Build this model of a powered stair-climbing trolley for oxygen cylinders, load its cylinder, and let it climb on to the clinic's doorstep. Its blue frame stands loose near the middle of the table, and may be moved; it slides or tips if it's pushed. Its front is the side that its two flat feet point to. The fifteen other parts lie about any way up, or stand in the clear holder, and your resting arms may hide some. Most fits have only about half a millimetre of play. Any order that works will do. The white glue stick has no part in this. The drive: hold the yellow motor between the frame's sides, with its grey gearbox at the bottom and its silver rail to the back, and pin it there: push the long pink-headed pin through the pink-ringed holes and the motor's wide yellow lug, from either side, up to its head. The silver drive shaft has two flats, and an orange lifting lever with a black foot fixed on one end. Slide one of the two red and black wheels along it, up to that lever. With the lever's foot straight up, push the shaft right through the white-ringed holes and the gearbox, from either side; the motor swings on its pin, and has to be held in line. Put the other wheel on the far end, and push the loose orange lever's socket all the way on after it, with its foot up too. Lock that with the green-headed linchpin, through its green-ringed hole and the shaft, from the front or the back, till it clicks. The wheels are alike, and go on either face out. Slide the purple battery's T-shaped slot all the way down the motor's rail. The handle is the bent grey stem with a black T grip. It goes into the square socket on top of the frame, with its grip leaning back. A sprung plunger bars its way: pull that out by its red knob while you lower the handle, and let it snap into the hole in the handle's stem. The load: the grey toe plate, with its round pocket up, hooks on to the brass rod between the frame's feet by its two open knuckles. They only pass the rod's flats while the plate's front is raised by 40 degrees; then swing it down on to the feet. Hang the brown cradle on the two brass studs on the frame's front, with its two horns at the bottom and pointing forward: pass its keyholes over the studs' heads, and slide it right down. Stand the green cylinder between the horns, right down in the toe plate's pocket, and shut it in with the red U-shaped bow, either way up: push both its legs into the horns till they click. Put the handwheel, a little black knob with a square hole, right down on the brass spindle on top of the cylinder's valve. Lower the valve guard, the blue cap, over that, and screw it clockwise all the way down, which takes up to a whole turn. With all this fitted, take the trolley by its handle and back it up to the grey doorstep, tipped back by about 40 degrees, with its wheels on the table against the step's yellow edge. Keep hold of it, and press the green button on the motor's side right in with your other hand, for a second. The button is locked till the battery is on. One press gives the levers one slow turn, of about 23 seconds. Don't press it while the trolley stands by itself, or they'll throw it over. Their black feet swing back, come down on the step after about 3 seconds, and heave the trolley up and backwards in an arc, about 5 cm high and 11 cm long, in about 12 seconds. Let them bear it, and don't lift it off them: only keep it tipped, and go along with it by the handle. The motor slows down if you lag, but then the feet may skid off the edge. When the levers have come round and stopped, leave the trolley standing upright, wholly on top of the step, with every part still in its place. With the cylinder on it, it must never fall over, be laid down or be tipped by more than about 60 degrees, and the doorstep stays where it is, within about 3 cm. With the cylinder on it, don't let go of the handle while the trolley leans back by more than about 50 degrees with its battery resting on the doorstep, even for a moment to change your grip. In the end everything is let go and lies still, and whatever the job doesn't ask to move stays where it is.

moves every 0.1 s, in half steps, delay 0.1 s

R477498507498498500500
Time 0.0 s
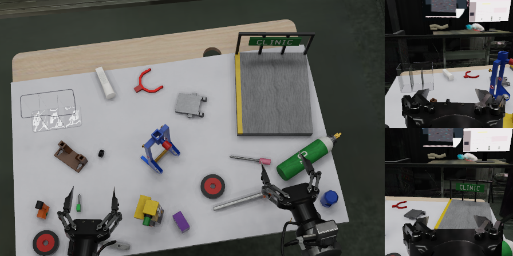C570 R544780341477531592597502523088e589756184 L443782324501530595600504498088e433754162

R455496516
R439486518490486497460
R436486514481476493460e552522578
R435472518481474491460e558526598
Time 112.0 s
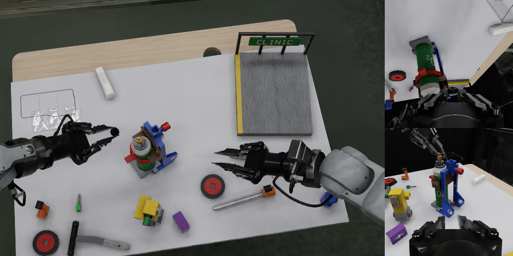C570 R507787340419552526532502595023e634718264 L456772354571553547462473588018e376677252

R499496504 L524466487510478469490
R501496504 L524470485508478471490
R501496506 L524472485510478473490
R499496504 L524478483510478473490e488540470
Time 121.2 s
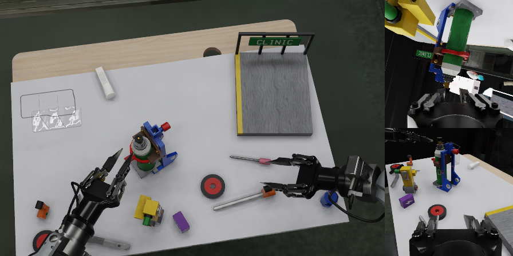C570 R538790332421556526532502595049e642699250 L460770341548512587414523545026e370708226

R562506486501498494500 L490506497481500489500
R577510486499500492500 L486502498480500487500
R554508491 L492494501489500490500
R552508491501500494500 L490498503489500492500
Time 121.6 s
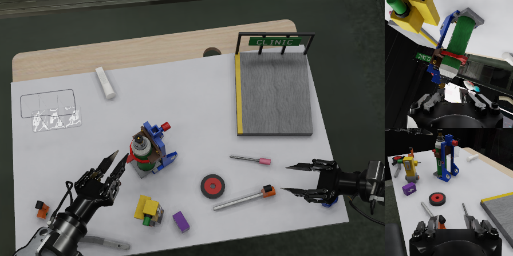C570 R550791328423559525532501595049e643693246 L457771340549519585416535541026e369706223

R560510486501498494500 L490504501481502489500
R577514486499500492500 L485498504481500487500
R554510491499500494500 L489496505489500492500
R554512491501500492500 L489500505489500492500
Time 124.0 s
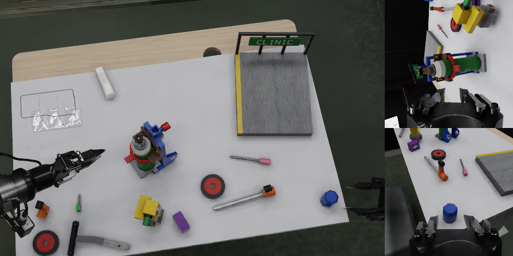C570 R584801319433572520528499596049e643684242 L445778342573548548457587478026e369704226

L491502507
hold
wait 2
R496500499496512497500
R494498499493526493500
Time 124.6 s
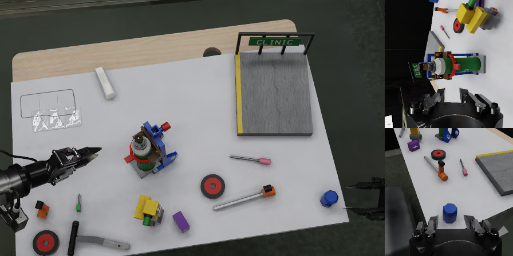C570 R585801320435573523532499595049e643682241 L444778343573549548458587476026e369705227

R487498490491530495500
R482498485489530494500
R484500484489530494500
R480498485491530495500
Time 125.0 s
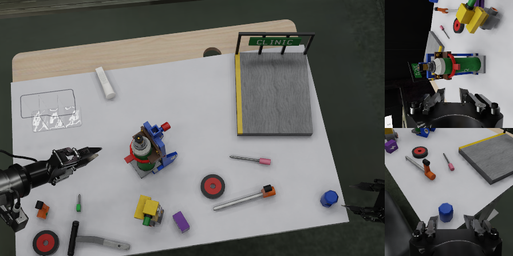C570 R584801320446578532554502584049e643676238 L444778343573549548458587476026e369705227

R482502485491530495500
R480500485491530495500
R482500485491532493500
R480498485491530493500
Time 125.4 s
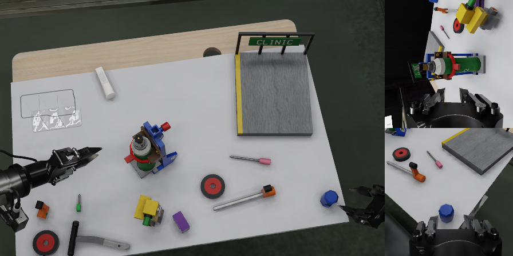C570 R583801319460583539573503569049e642671236 L444778343573549548457587476026e369705227

R480496487491530495500
R483496490491530495500
R483496490493530495500
R483496494493530493500
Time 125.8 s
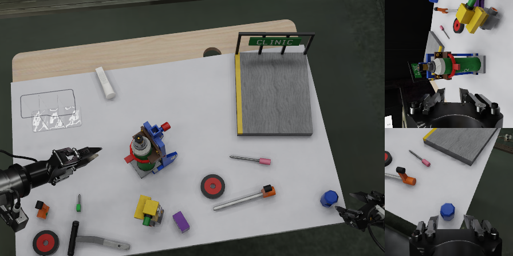C570 R582801318474587542587502549049e642671235 L444778343573549548457587476026e369705227

R483498494494516497500
R480496497
R494500499
hold
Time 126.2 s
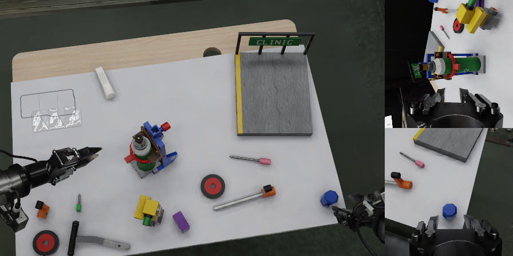C570 R580801318478588542590502543049e642673236 L444778343573549548457587476026e369705227

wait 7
R495516507
R492528513500502498500
R494530513
R499520508
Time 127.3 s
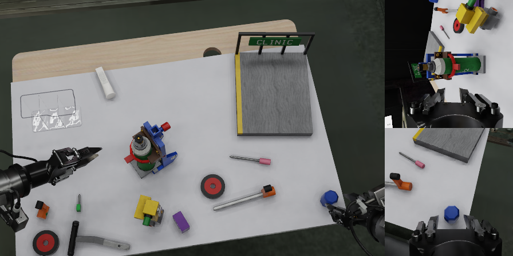C570 R578804320479588542591502542049e643677238 L444778343573549548457587476026e369705227

R501518506
R503518506500502498500
R501518506
R501516504
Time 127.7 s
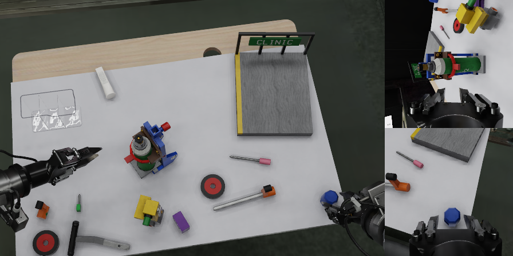C570 R577807322480588543591501541049e643681240 L444778343573549548457587476026e369705227

R502516502
R502516502
R502514502
R504510501498502500460
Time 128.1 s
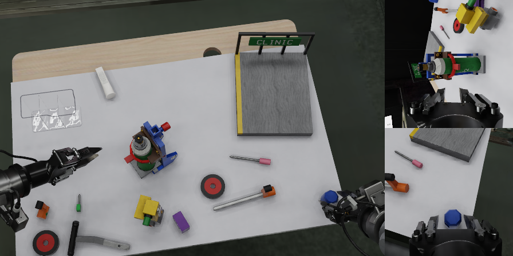C570 R577810323479588542591501541049e643683241 L444778343573549548457587476026e369705227

R504506499498502500460
R504504499500500498463
R504504499500500498468
R503502496498500500468
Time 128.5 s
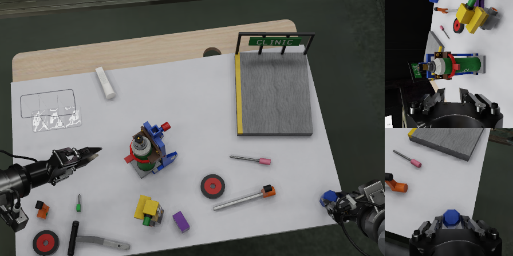C570 R577810323480588543591501541033e643684242 L444778343573549548457587476026e369705227

R503502496498500500468
R503502496
R503504496
R503504496
R504502499
R504502497
R503502496
R502502498
R502502498
R504504497
R504504497
R503502496
R503502496
R504502499
R502502498
R503502496
R503504496
R502502498
R504502499
R504504497
R503504496
R503502496
R503502496
R504502499
R502502498
R503502496
R490484499 L498498500485494494500
R477464503 L494496497471490488500
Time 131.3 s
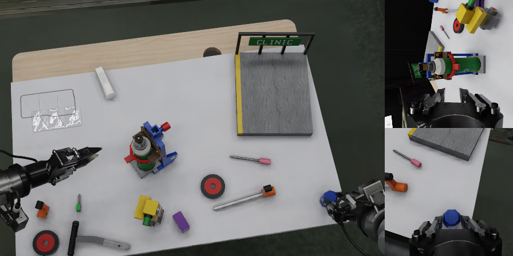C570 R576810322481589541591501541033e643684242 L444778342573550547460587471026e369704227

R458454513504486501490 L490492499469488488500
R450460515504472501490 L486494500469488488500
R445462517504466501490 L488494498469488488500
R443460519504464501490 L486494500467486488500
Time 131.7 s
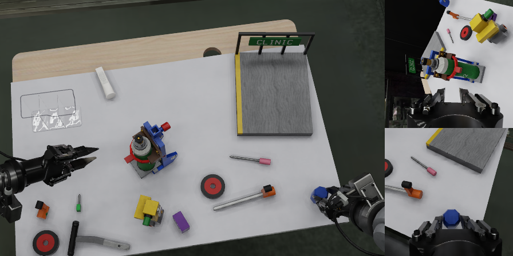C570 R566801324474588539583500555033e643685242 L442777341575553541472580447026e369704229

R443460519502466500490 L486494498469488488500
R443460521502468500490 L486494500473488488500
R461470517504478501490 L488496502481492493500
R461472517504480501490 L490496501483492494500
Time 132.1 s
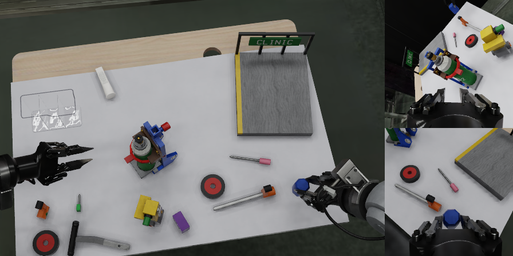C570 R555793327465587533569500573033e643690245 L440776340576554536483570430026e369703231

R452468516500476500490 L490494501477490491500
R451464520502478500490 L490498499479492493500
R453464520502480500490 L490496501481492493500
R447464517500478500490 L490496499479490491500
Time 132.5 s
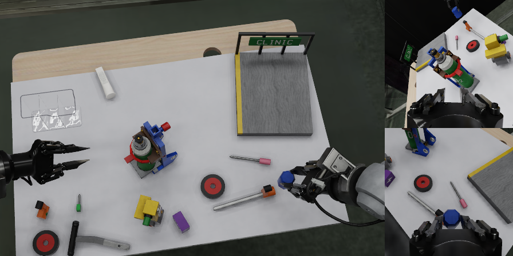C570 R545787329460587527555499583033e642694250 L439775340577555532491559419026e370703233

R443462519500476498490 L488496500479490491500e502512502
R443460523501476494490 L488496498479492491500e503514504
R436454524501474494490e470442593 L490496501479492491500
R436452524501472494490e466444590 L490498501479490493500
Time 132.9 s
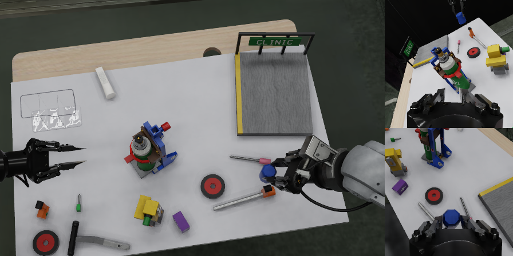C570 R532780331456587520541500591033e639691261 L437774339579554528500545411026e370704234

R469468522503484496490 L494496501489494494500
R470478516500488498490 L494496499489494494500
R454476512498484500490 L492498499481492493500
R441464518502480500490 L492498499479492493500
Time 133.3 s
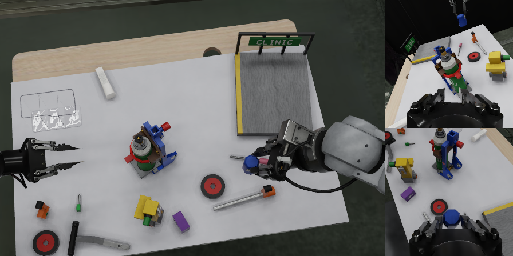C570 R522774333455588514529499596033e633684274 L436773339580554525507534406026e370705235

R468480516502488500490 L494496501489494494500
R464478515500488500490e468460540 L494498501487494494500
R452474516498486498490e454446554 L492498499481492493500
R441466520502482498490 L492498501479492493500
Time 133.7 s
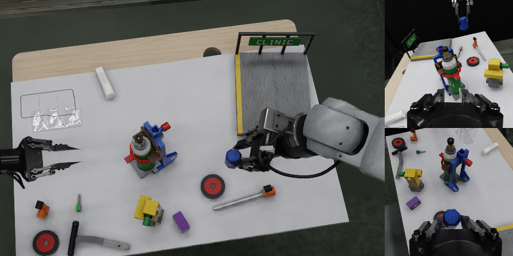C570 R512768336453588509518499598033e626679284 L435773338582553523513522403026e371705236

R468482514500490500490 L494498501487494494500
R466484516500490500490 L496498501487494494500
R449476517500486500490e444450543 L494498497481492493500
R435468520500482500490e429438549 L494498499479492491500
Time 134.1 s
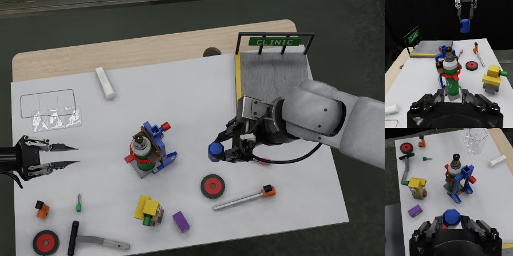C570 R502763337452588504507500600033e618672292 L434772338583551520519508402026e371706238

R469484518500490498490 L496498501487494494500
R467488518500494500490 L496502503
R450484515498490500490e441466531
R431476517500488500490e425458536
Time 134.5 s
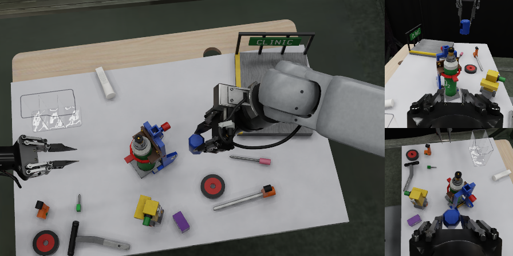C570 R492759339452588499499501600033e607664299 L433772338584550520521502402026e371706239

R465486520502494498490
R466494516
R448494515
R434490513e432472523
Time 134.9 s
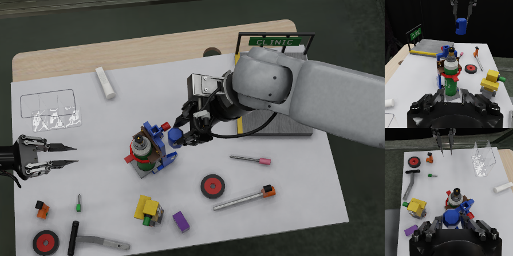C570 R481757342453588498496500600033e596659304 L433772338584550520521502402026e371706239

R458492515e448466511
R474502517
R472508514
R469508508
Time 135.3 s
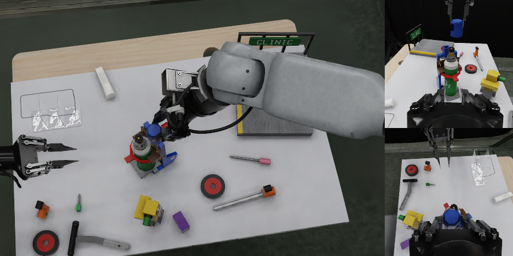C570 R473756344453588498496500600033e586655307 L433772338584550520521502402026e371706239

R475504509e461480505
R481504508e464474499
R489506509
R491506509
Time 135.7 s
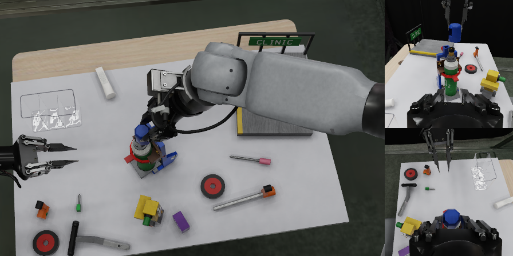C570 R468757344453588498496500600033e579653308 L433772338584550520521502402026e371706239

R489504507
R487504506e474484499
R485502506e472482498
R497502508
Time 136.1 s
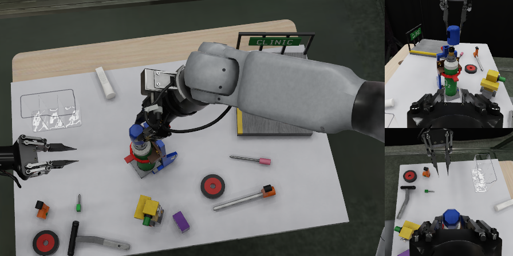C570 R465758344453588498495500600033e576652309 L433772338584550520521502402026e371706239

R503502506 Le499490504
R503502504 Le499490504
R503502504
R503502504
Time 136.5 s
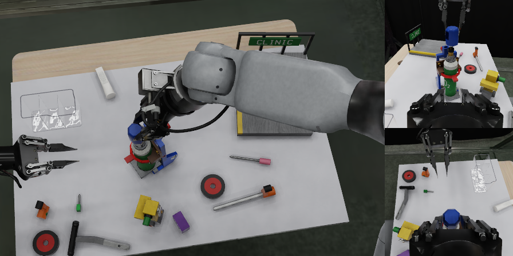C570 R465758345453588498496500600033e574651309 L434772338584550519521502402026e371705240

R501500504
hold
hold
hold
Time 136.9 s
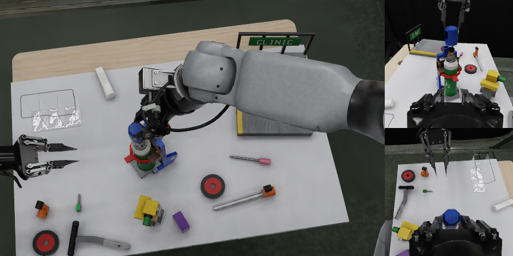C570 R465758346453588498496500600033e574651309 L433772338584550520521502402026e371705240

hold
R500506498
R500512498
R500514498
R500516498
R500516498
R500514498e488496500
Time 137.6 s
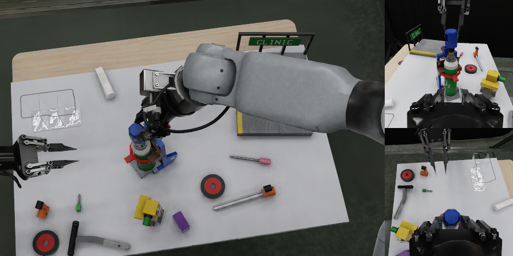C570 R465760346453588498496500600033e574652309 L433772338584550520521502402026e371705239

R498514498e488496500
R500514500
R500512500
R500514500
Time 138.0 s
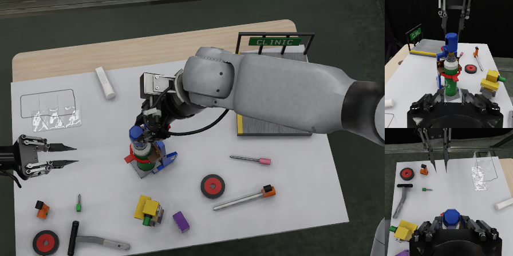C570 R465763345453588498496500600033e573653310 L433772338584550520521502402026e371705239

R500514500
R500514500
R500514500
R500514500
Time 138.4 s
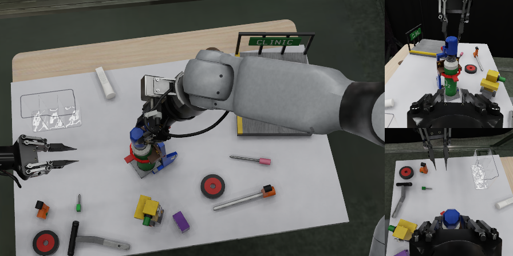C570 R465765345453588498496500600033e572654310 L433772338584550520521502402026e371705239

R500510500
R500510500
R498512500
R500514500
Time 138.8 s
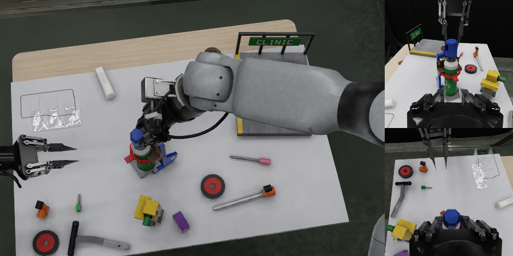C570 R465768345453588498496500600033e572655311 L433772338584550520521502402026e371705239

R500512500
R500508500
R500504498
hold
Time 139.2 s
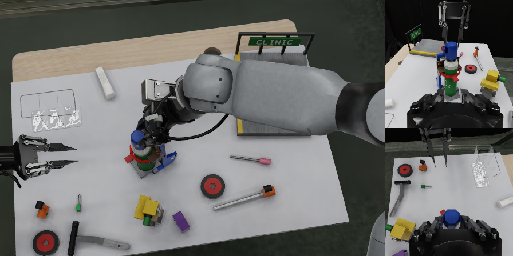C570 R465769345453588498496500600033e572656311 L433772338584550520521502402026e371705239

hold
R500502500498514500490
R500500502498528500490
R499500496500532500490
R499500496500534500490
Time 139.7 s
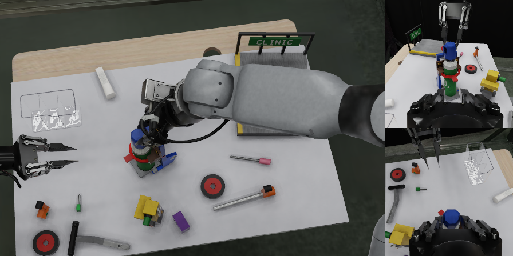C570 R465769347453588506513500599033e574656311 L433772338584550520521502402026e371705239

R501500494500534500490
R501500494500532500490e491482495
R499500494500532500490e483478494
R501500496500532498490
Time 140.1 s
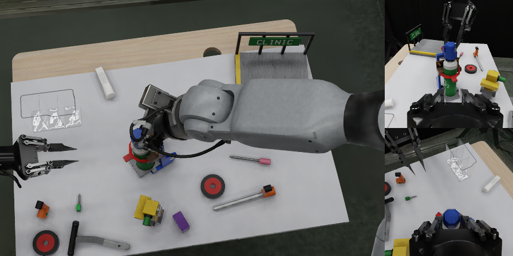C570 R465769347456588518539500592033e574655310 L433772338584550520521502402026e371705239

R501502494500532500490
R499500496500534500490
R499502494500534500490
R497502494500532500490
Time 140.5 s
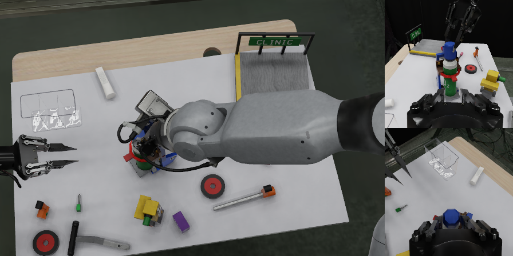C570 R465769348462588529562500579033e571654311 L433772338584550520521502402026e371705239

R499502496500532500490
R499500496500532500490
R499500496500534500490e490534517
R499500496500534500490e493550521
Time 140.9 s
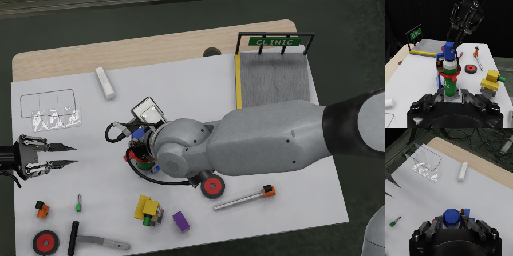C570 R466769349472588539580499561033e567656312 L433772338584550520521502402026e371705239

R495502493498534502490
R497502494498532500490
R497500496500532500490e483558520
R498500500500534500490e489576523
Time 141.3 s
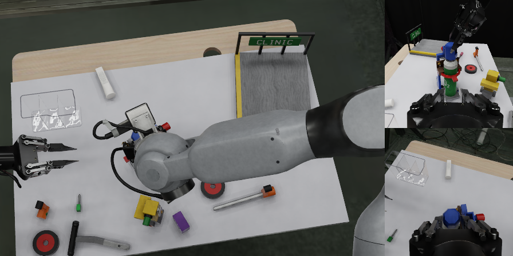C570 R467769349482588545592499539033e562663315 L433772338584550520521502402026e371705239

R494502497498536502490
R496502497498536502490
R498500498500534500490e472558512
R498500500500534500490e474568513
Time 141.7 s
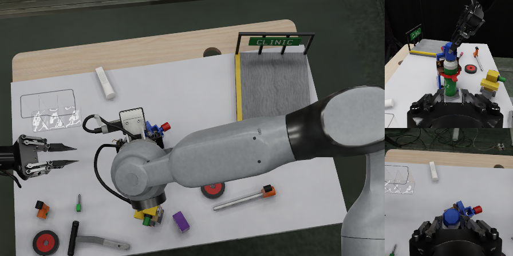C570 R468769349495588548599499513033e558673318 L433772338584550520521502402026e371705239

R492502497498520502514
R494500497498504502514
R498500498500500500512
hold
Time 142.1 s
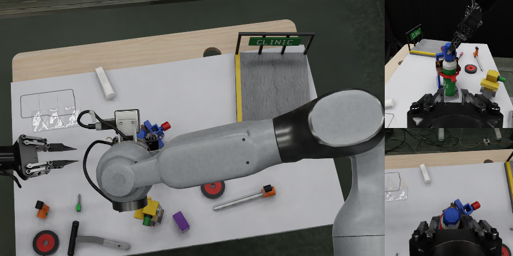C570 R467770349498588548600500504045e556679319 L433772338584550520521502402026e371705239

hold
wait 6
R500500500500484500500
R498500500500466500500
R506500503500462500500e563514498
